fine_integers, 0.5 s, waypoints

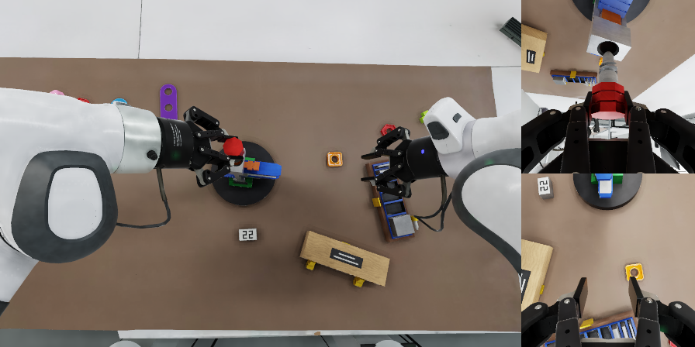R 562 -241 202, 1 44 -90, 99 -9 -4, 49. L 583 50 284, 14 -66 -74, 97 24 -4, 37. Camera 459 9 765, 16 -2 -99, 0 -100 2
56154,-24064,20230,-20619,-18598,-4413,4893,58258,5046,28415,15316,19857,-6356,3718

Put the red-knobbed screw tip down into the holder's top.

56147,-24058,20227,-20625,-18589,-4470,4847,57943,5127,28359,15618,19720,-5898,51
